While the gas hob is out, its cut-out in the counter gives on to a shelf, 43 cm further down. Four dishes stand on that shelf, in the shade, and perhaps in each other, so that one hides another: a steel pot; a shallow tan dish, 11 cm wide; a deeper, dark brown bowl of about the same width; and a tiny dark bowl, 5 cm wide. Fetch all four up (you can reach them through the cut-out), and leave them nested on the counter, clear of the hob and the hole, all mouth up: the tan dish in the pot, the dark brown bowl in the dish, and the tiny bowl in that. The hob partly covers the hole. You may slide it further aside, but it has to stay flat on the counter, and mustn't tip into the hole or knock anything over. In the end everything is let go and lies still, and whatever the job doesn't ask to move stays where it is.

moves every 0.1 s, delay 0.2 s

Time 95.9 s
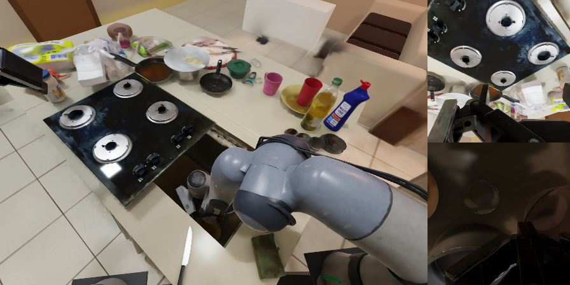C555 R497752334504599514450490586006e537591288 L416561317493586551401498490088e446524168

R502497497
R504498497
R504498498
R504499498
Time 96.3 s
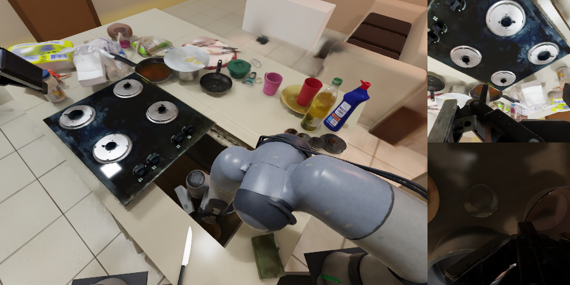C555 R496751333504599514450490586006e537591288 L416561317493586551401498490088e446524168

R502499499
hold
hold
hold
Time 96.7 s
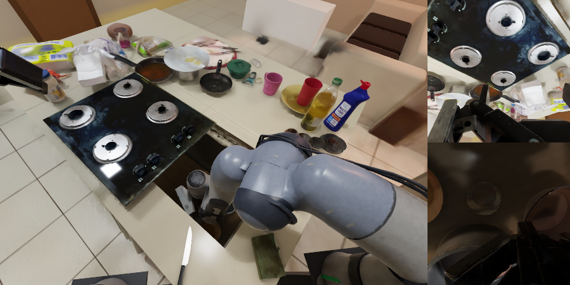C555 R497751333504599513451490586006e537590288 L416561317493586551401498490088e446524168

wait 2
R500507500
R500514499
R500520499
R500526499
R499529500
R496530502
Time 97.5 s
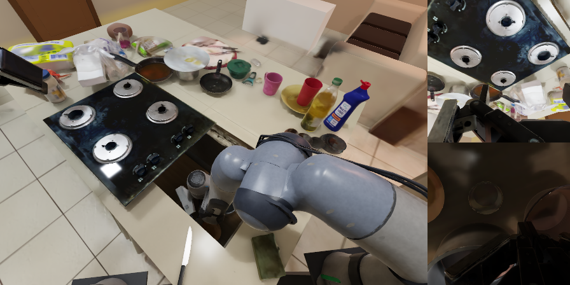C555 R498752332505599513450491586006e537591288 L416561317493586551401498490088e446524168

R494526503
R493520504
R493516504
R494513504
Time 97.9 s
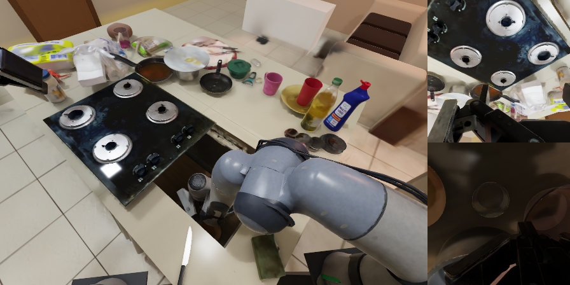C555 R499756331505599513450491586006e538594288 L416561317493586551401498490088e446524168

R494511504501500502515
R495511504501500502515
R495510504501500502515
R494508504501500502505
